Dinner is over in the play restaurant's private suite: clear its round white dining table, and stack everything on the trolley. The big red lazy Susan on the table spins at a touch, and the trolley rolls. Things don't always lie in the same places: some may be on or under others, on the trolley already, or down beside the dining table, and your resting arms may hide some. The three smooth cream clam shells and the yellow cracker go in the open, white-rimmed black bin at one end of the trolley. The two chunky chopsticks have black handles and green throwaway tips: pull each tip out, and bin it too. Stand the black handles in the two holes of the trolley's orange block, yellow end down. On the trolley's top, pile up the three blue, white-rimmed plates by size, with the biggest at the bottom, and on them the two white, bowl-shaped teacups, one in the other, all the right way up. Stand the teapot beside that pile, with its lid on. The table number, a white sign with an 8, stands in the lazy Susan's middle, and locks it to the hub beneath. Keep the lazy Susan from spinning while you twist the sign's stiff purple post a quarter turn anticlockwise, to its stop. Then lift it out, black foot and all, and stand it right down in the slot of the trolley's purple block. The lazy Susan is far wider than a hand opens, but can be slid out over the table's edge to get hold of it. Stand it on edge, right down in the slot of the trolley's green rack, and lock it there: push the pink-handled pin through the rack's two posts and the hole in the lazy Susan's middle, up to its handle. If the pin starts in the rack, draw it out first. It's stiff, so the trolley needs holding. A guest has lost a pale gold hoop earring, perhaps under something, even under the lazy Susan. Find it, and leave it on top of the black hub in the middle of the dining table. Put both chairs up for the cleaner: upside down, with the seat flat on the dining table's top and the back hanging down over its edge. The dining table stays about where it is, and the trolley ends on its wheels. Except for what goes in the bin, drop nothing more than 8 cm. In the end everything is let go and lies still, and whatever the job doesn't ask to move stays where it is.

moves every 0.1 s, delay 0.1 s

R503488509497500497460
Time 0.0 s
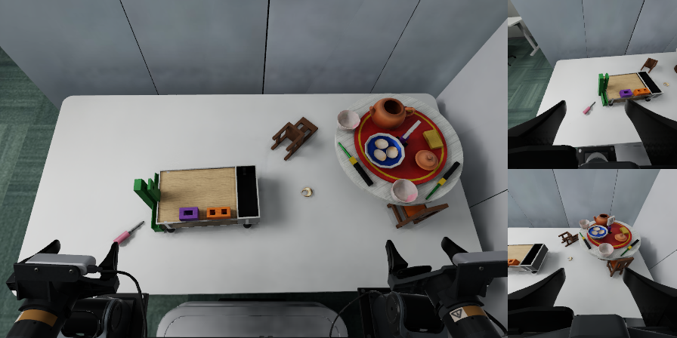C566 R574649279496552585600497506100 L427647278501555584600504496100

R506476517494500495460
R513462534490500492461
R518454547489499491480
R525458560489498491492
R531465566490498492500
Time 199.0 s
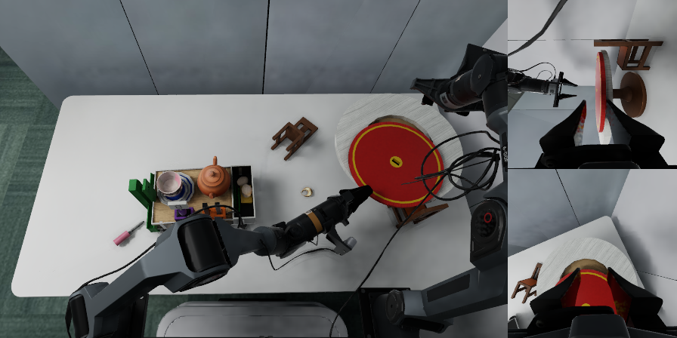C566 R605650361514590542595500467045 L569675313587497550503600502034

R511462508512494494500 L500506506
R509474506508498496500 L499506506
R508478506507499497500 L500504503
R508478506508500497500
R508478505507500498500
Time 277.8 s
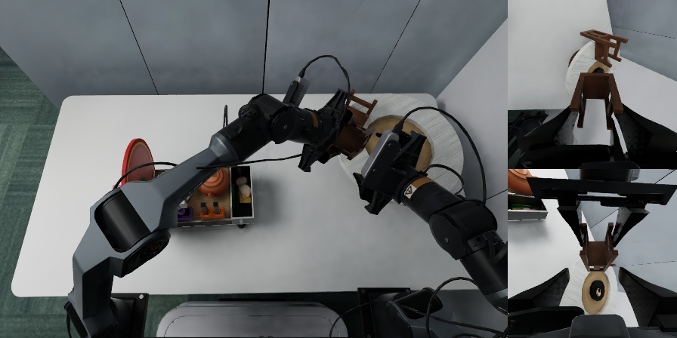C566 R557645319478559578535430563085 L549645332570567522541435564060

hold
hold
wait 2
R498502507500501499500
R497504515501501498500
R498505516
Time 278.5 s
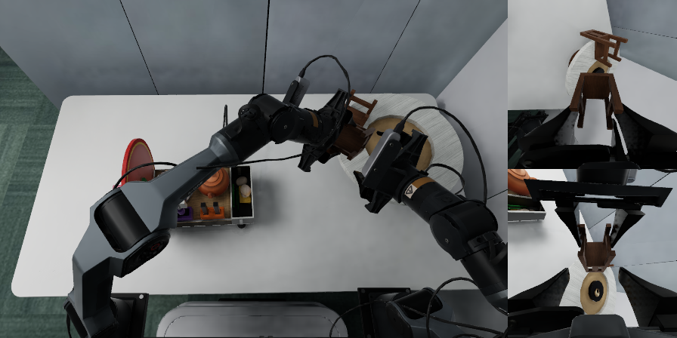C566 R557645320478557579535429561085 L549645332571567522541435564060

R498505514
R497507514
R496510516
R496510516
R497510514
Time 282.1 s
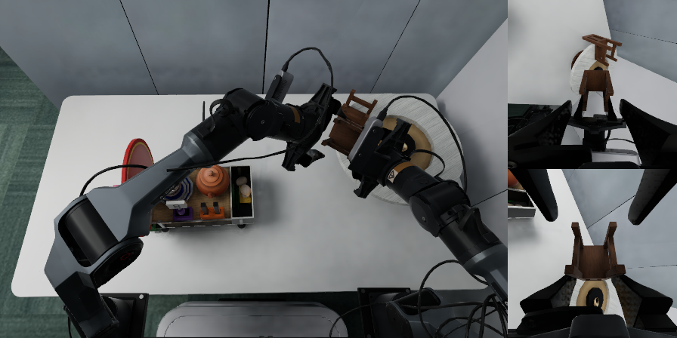C566 R555650329479558579535429561060 L538637329571567523541435564081

L466485492
L473491492
R503495494497505505490 L485496495
R506490488494510510490 L493499497
R513487479490518516490 L498501498
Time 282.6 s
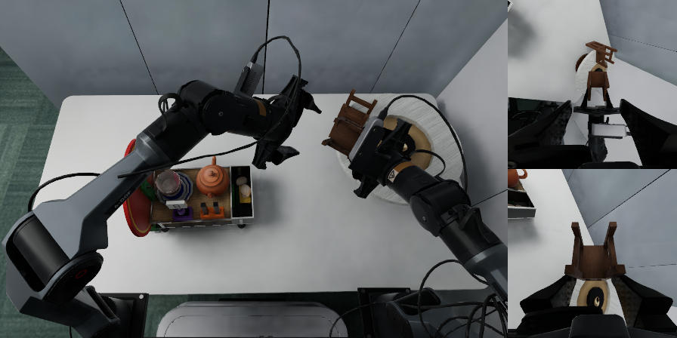C566 R556650328480559578538431562060 L526630326570567523541435564082

R518485473489523520490 L499501499
R523492470488528522490
R526498469489530522490
R528504469490532522490
R529507470491533521490
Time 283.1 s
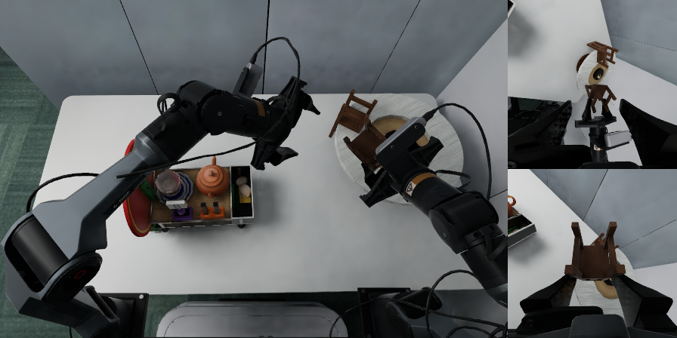C566 R562645319489566574574455551060 L526631326570568522542436564082

R531510470493534520490
R532512471494534519490
R533512472496535519490
R534512472497535518490
R532522476499533516490
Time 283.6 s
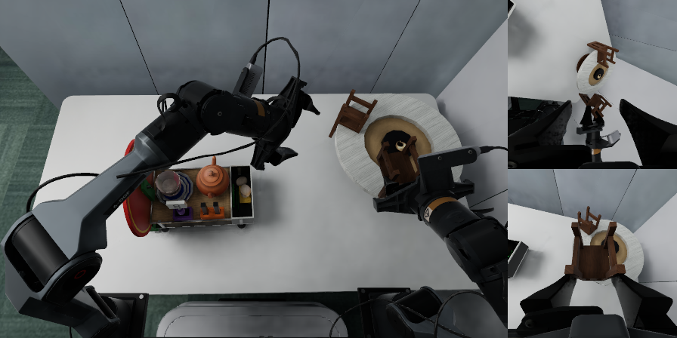C566 R573646309504571570598483512060 L526631326570568522542436564082

R531532480500530514490
R522545489500520508490
R513552498500510504490
R505545504502503501490
R502536505
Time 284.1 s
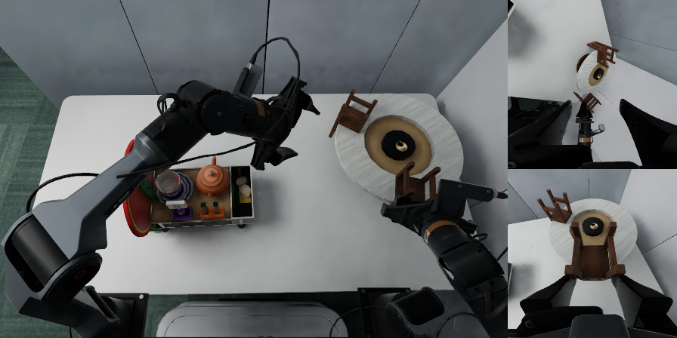C566 R582660304515573566598498480060 L526631326570568522542436564082

R501521504
R501511503
R501504501
R502503500
R502504500
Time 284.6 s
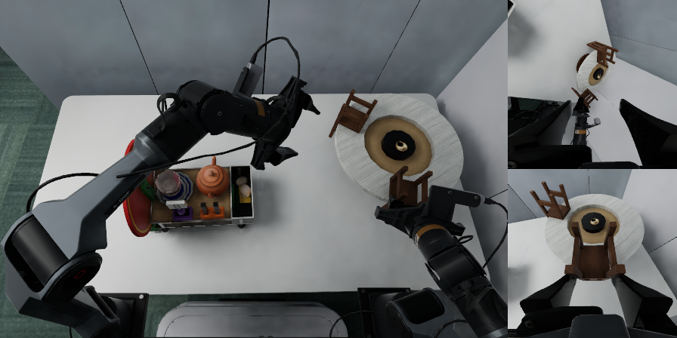C566 R582666305514572568598500480060 L526631326570568522542436564082

R502504500
R501503500
R501502499
hold
hold
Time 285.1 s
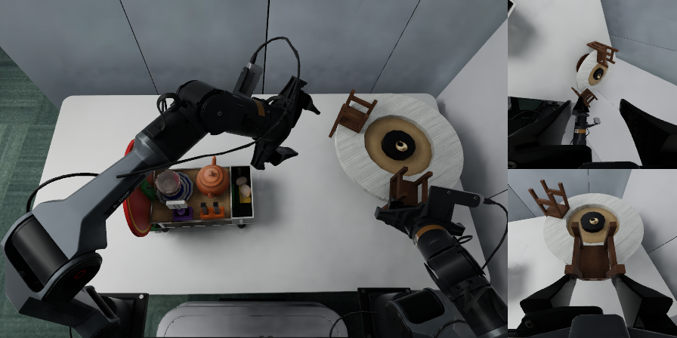C566 R583667305515572568598499480060 L526631326570568522542436564082

hold
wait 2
R501508506
R502516513499500500490
R502518512
R500516507
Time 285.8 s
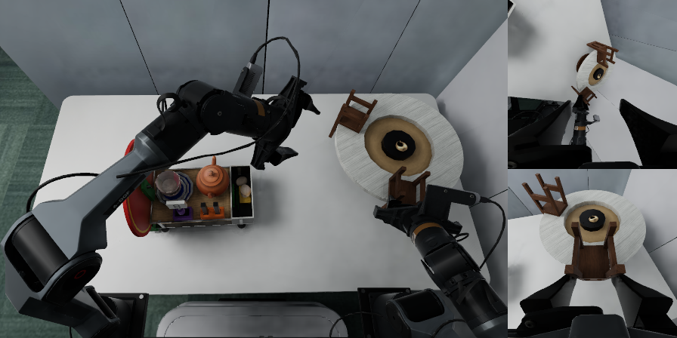C566 R583670307515572567598498480060 L526631326570568522542436564082

R499509503
R500505501
hold
hold
R500500500500500500517
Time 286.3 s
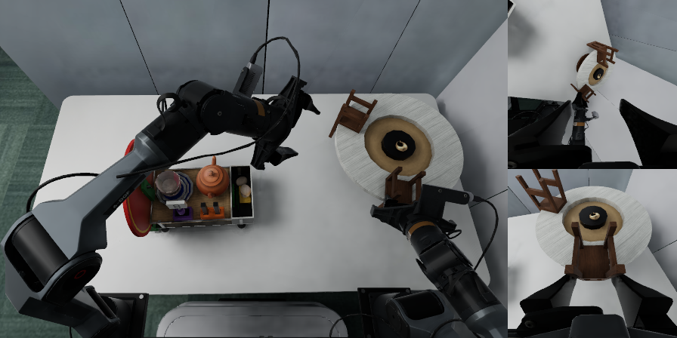C566 R583673308515572568598498480060 L526631326570568522542436564082

R500500500500500500517
R500500500500500500514
hold
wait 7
R499495495
R497490490
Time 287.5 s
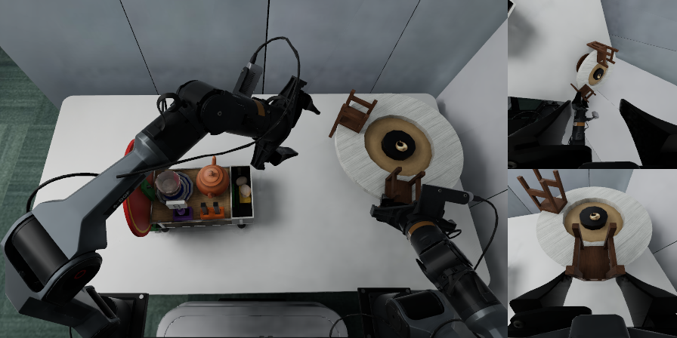C566 R583673308515572568598498481075 L526631326570568522542436564082

R497484484
R496478482
R497473484
R497470486
R498472489
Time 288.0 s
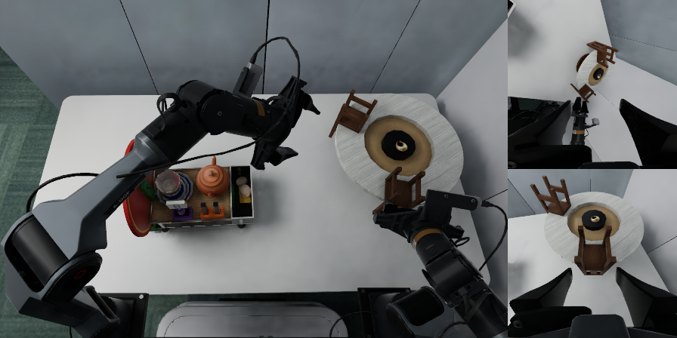C566 R582666303515572568598496482075 L526631326570568522542436564082

R499475490
R500477490
R500478489
R500485492
R501492494
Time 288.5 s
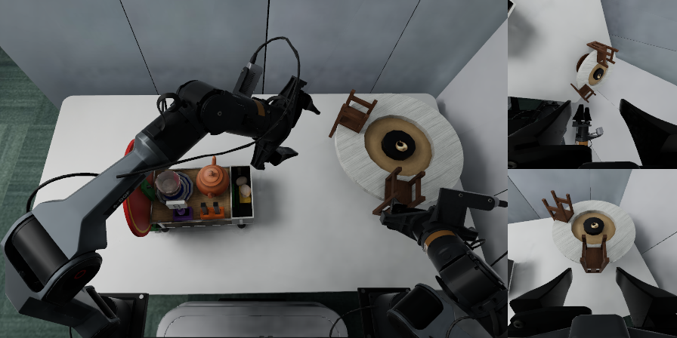C566 R581657300515572568598497482075 L526631326570568522542436564082

R502497497
R502497498
R501497499
R500497499
R500498499
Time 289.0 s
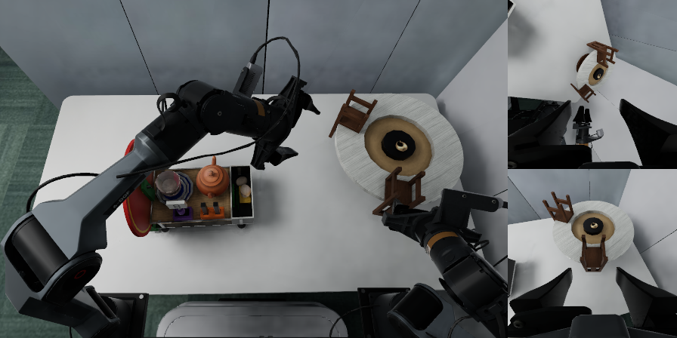C566 R581656299515572568598497481075 L526631326570568522542436564082

hold
hold
hold
hold
hold
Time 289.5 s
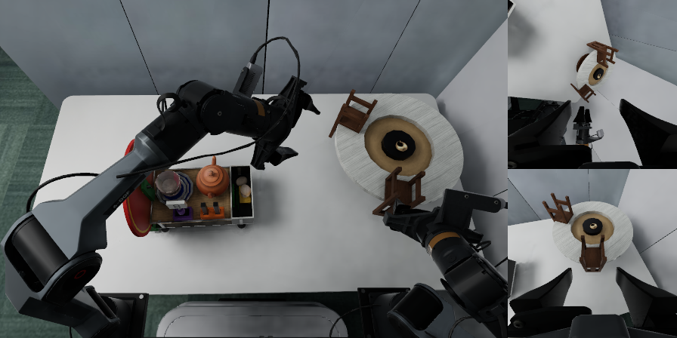C566 R582655299515572568598498480075 L526631326570568522542436564082

hold
hold
hold
hold
hold
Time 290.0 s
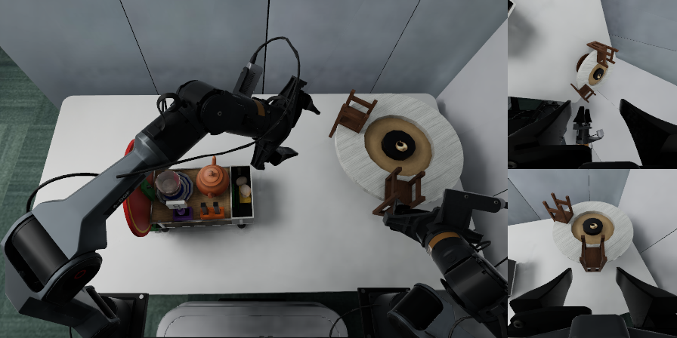C566 R581655299515572568598498481075 L526631326570568522542436564082

hold
hold
hold
hold
hold
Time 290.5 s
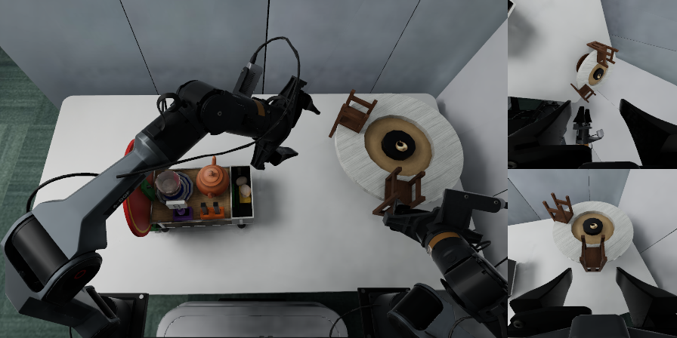C566 R581655299515572568598498480075 L526631326570568522542436564082

done
